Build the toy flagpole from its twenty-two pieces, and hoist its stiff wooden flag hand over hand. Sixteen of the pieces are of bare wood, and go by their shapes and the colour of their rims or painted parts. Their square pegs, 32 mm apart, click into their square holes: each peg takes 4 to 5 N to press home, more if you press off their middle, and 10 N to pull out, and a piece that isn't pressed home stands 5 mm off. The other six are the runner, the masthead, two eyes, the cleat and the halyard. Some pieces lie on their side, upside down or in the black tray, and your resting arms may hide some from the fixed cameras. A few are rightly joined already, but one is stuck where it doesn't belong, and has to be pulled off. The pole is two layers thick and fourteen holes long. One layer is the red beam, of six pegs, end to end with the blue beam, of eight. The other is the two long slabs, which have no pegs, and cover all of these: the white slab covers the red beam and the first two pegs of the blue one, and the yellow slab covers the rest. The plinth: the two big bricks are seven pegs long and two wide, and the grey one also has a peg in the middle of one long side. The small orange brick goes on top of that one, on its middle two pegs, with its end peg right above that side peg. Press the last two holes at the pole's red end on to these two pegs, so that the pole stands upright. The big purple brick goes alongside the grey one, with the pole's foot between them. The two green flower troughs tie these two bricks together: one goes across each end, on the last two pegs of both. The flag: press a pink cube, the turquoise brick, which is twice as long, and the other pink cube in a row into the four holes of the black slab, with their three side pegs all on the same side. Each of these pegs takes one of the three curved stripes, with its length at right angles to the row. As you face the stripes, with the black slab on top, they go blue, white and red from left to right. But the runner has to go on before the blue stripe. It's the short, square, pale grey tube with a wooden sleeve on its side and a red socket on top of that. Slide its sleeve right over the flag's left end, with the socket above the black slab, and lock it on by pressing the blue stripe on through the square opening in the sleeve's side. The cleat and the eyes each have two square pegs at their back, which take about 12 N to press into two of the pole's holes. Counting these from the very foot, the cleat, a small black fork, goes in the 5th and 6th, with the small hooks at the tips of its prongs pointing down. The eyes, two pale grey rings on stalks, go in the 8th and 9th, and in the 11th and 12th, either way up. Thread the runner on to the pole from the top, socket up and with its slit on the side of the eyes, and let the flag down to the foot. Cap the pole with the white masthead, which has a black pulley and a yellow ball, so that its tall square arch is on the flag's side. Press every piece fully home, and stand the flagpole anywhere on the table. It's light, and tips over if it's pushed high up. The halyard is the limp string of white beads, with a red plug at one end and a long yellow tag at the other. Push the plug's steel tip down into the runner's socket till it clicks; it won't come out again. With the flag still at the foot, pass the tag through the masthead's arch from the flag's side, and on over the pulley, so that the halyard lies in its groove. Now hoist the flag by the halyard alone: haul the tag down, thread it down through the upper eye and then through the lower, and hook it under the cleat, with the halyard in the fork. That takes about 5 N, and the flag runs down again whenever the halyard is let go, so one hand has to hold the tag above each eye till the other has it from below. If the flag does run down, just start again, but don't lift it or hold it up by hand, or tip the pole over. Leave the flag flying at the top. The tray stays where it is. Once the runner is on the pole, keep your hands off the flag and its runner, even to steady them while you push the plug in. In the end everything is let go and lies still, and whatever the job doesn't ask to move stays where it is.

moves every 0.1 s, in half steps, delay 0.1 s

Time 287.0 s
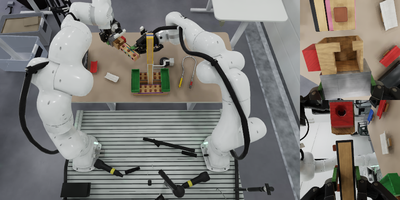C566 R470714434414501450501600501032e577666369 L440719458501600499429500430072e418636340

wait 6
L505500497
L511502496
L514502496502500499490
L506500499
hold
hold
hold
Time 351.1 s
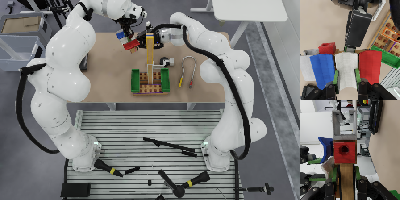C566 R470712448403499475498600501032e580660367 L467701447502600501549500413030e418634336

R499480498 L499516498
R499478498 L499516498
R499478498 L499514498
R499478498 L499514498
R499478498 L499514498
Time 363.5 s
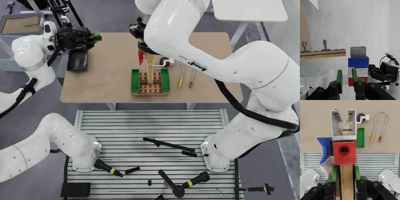C566 R498632377497596529600502505032e590625308 L444648401598498520498400498020e352644271

hold
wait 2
R501506502497502499490
R504512502493502500490
R503510501493502500490
R502508499494500501490
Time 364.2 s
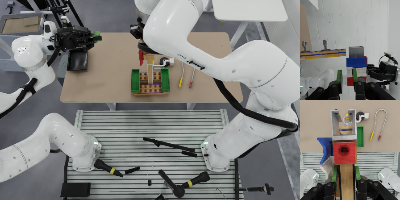C566 R499634378498596527600501503032e590625308 L444648401598498520498400498020e352644271

R502510496494500501490
R503510498
R503508501
R500508496
R499510498
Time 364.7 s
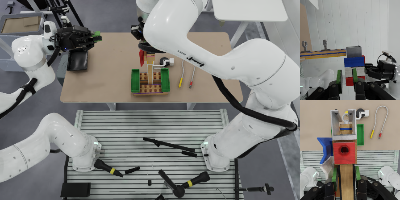C566 R499636378498597524600502503032e590625309 L444648401598498520498400498020e352644271

R499508503
R498502501
R496500498
R497500495
R498500492
R501500495
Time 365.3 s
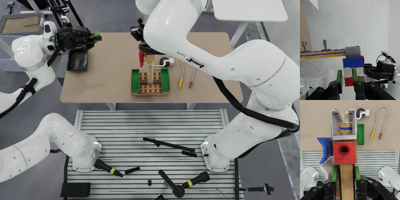C566 R499637378498597524600502503032e590625308 L444648401598498520498400498020e352644271

R506500494
R506502499
R504502502
R499502505
R496500505
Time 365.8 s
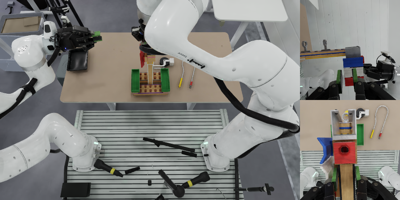C566 R500637378498597524600502503032e591625308 L444648401598498520498400498020e352644271

R497506502
R497512499
R499514498
R499518498
R500516500
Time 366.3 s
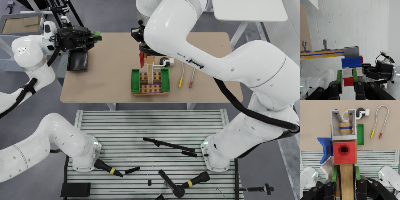C566 R499639378498597524600501503032e591625307 L444648401598498520498400498020e352644271

R500510500
R500512500
R501512502
R501512502
R502512499
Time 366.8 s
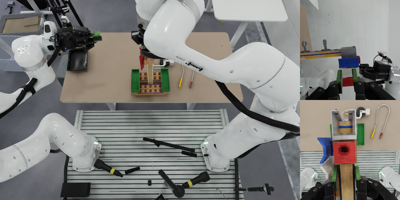C566 R499642378498597524600501503032e593625306 L444648401598498520498400498020e352644271

R502512499
R500512500
R500512500
R500514500
R500512500
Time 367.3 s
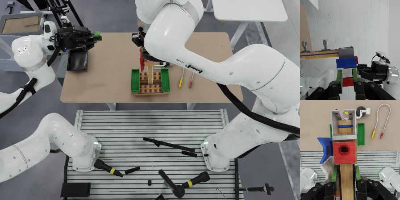C566 R499645378498597524600501503032e594625305 L444648401598498520498400498020e352644271

R500512500
R502512499
R502512499
R502512499
R500512500
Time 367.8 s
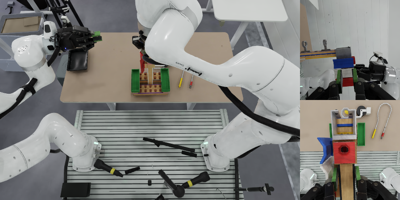C566 R499648378498597524600501504032e595625304 L444648401598498520498400498020e352644271

R500512500
R502512499
R501512497
R501512497
R501514497
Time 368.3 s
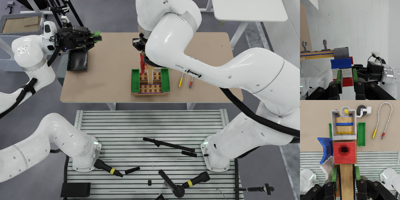C566 R499651378498597524600501504032e596624303 L444648401598498520498400498020e352644271

R500514500
R502512499
R502512499
R502514499
R501514497
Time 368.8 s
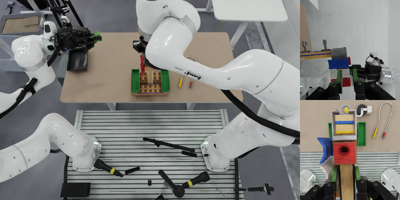C566 R499653378498597524600502504032e597624302 L444648401598498520498400498020e352644271

R501508497
hold
hold
hold
R502500499500502500515
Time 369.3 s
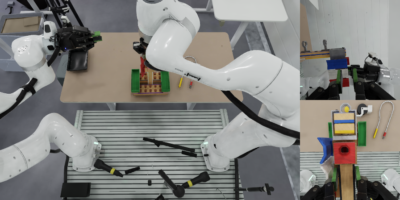C566 R499655378497597524600502503032e598624301 L444648401598498520498400498020e352644271

R500500500500502500515
R500500500499500498515
R500502500499500498508
hold
hold
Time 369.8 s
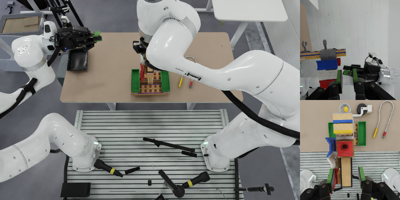C566 R499654378497597524600502503047e598624301 L444648401598498520498400498020e352644271

hold
hold
hold
hold
hold
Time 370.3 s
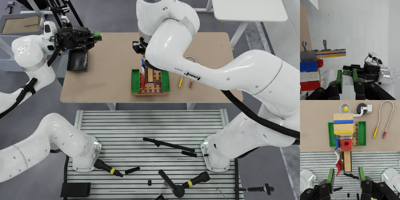C566 R499655378498597523600502503047e598624302 L444648401598498520498400498020e352644271

hold
hold
hold
hold
hold
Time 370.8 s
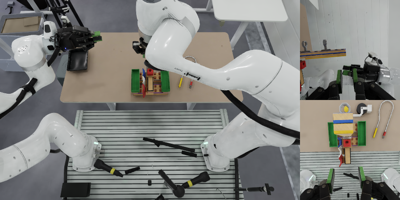C566 R499655378498597523600501503047e598624302 L444648401598498520498400498020e352644271

hold
hold
hold
hold
hold
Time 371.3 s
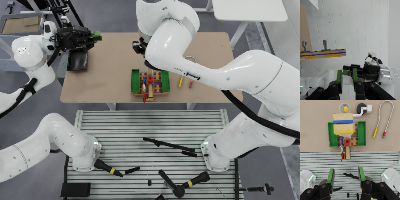C566 R499655378498597523600501503047e598624302 L444648401598498520498400498020e352644271

hold
hold
R529502506500504500516
R560504511499508503516
R578506515498510504513
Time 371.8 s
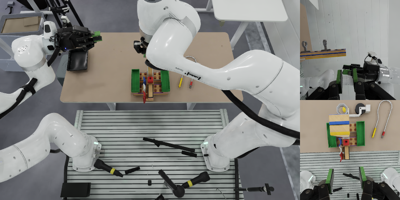C566 R503655379499597523600501500054e599624301 L444648401598498520498400498020e352644271

R544506504
R535512508499504503500
R547514514498508504500
R573514518498512504500
R543506507498506504500
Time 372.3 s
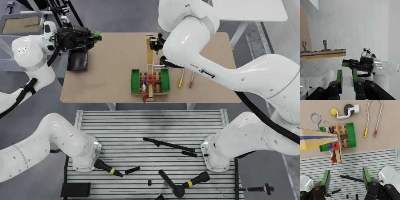C566 R518657383499598522600503492063e606625295 L444648401598498520498400498020e352644271

R526522513498510504500
R534536527496518505500
R551544535497520506500
R535546533497522506500
R519552528497524506500
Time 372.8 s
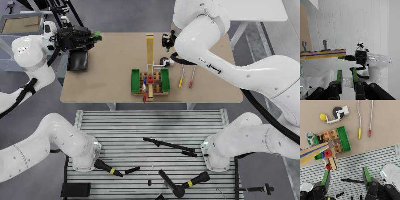C566 R529664389499598519597505477063e610625291 L444648401598498520498400498020e352644271

R509550532496522505500
R507552535497522506500
R502552536497524506500
R500552532496522505500
R501552534496522505500
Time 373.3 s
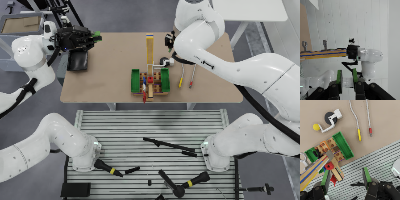C566 R532678398500599516589508455063e607625293 L444648401598498520498400498020e352644271

R501552534496524505500
R503552533496522505500
R500552535496522505500
R501552537496524505500
R503550533496522505500
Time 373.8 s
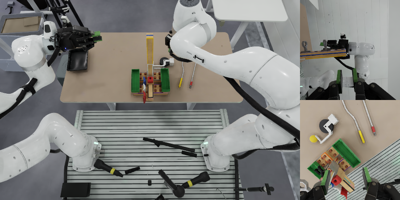C566 R533691407500599512577508436063e603624300 L444648401598498520498400498020e352644271

R501552534498522504500
R501552534498526504500
R502550531498522504500
R502554536495522503500
R502552536495526503500
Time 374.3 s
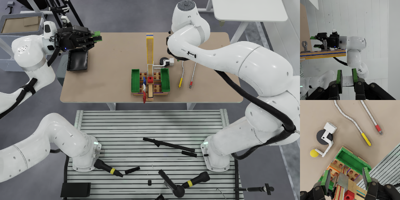C566 R534707416500600508559507419063e597625310 L444648401598498520498400498020e352644271

R502548536497522502500
R501550537498522504500
R502550536498526504500
R501550534497522502500
R502552536497522502500
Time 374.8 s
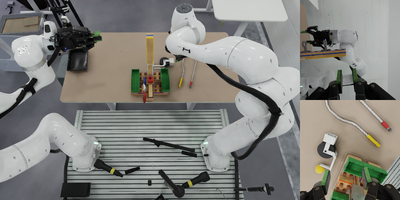C566 R535719425500600505541505409063e593627319 L444648401598498520498400498020e352644271

R502550536497526502500
R504548535497522502500
R501550537497522502500
R500548535498524501500
R503546533498522501500
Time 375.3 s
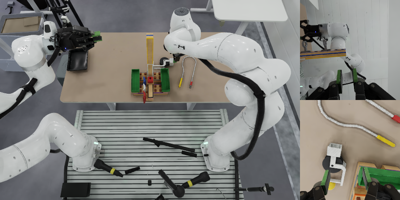C566 R536733434500600502520502402063e589630330 L444648401598498520498400498020e352644271

R499526519498512501500
R500516516498510501500
R501516513498512501500
R503526517498512501500
R500522516498508501500
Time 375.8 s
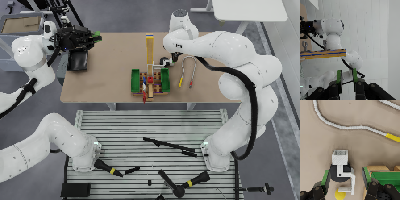C566 R536741439501600500507500400063e586634337 L444648401598498520498400498020e352644271

R500512512500506500500
R501510509500506500500
R501512506500506500500
R501512509500506500500
R501510509498506501500
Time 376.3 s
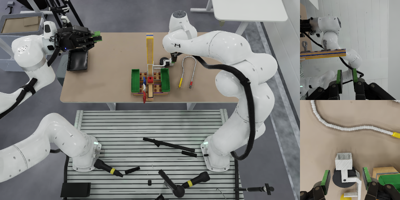C566 R537745442501600499501499400063e585636341 L444648401598498520498400498020e352644271

R501508509
R500504504
hold
hold
hold
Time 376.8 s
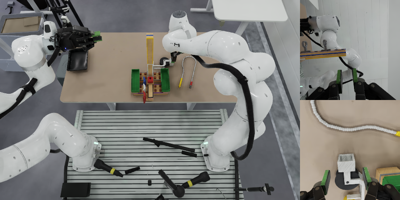C566 R537746443501600498499498400063e584637342 L444648401598498520498400498020e352644271

hold
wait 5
R497522499502502499500
R497540499
R497544502
R499532505
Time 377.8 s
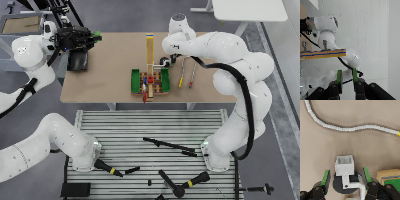C566 R536751442501600499498499400063e583637343 L444648401598498520498400498020e352644271

R500520504
R499522503
R499522503
R500514504
R499510503
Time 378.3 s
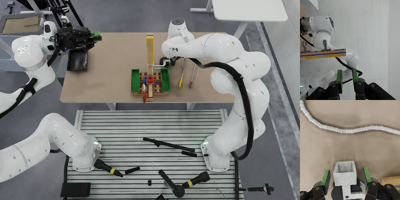C566 R536757443501600499498499400063e582639345 L444648401598498520498400498020e352644271

R499512503
R499518503
R499518503
R499510503502502499460
R499504503503502501460
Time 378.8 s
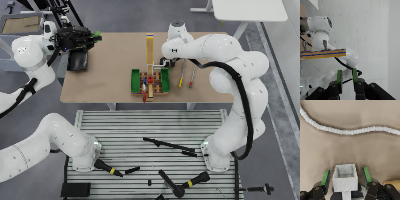C566 R536760443501600499498499400061e581640346 L444648401598498520498400498020e352644271

R501500502500500500460
R503500501500500500460
R501500502500500500460
R498500501500500500460
R498500501500500500460
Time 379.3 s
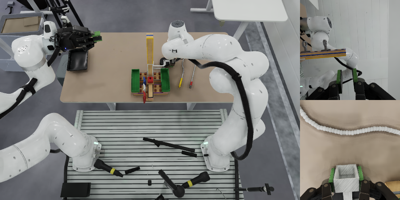C566 R536760443501600499498499400041e582639346 L444648401598498520498400498020e352644271

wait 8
R497452499500500504490
R492404498501500509490
R480376489500500523490
R469390483498498536490
R464412486499498542490
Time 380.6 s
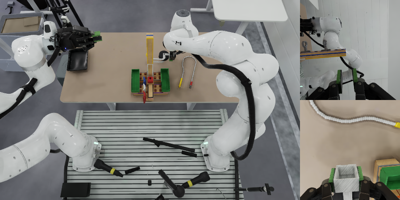C566 R532740442489599500497500400041e586635339 L444648401598498520498400498020e352644271

R465408488500498539490
R463398484500498539490
R463398484500500539490
R467402487500500539490
R464402486500498539490
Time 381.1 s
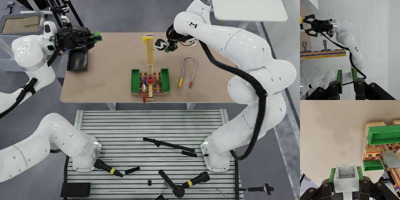C566 R523714440454589500498499400041e592629329 L444648401598498520498400498020e352644271

R462398487500498539490
R466398490502498538490
R465400488502500538490
R464400486500500539490
R465400488500500539490
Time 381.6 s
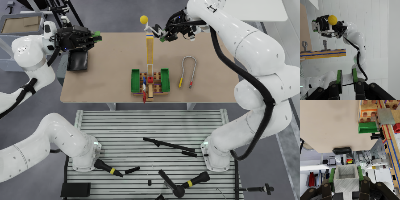C566 R513687437426567500499499400041e596627322 L444648401598498520498400498020e352644271

R467398491500500539490
R466398490502500538490
R467398487502498538490
R467402480502500538490
R468404472501500541490
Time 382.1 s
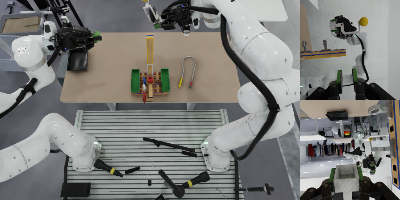C566 R504659433407536499500499400041e598626318 L444648401598498520498400498020e352644271

R470416444501500537490
R473430421500500532490
R484460417501502522490
R491482429502504515490
R496494445499502510490
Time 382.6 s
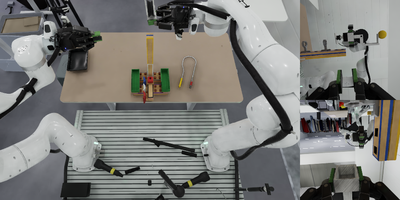C566 R497641417400509499501500400041e601624305 L444648401598498520498400498020e352644271

R495492456500502507490
R498498464501502506490
R498506469501502506490
R498510473
R500504479499502503490
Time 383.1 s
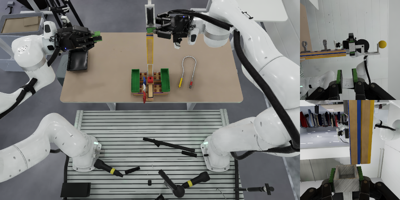C566 R495641406400504499501500400041e604625296 L444648401598498520498400498020e352644271

R500500484
R501502486499502503490
R499504487
R499504487500502504490
R499502487
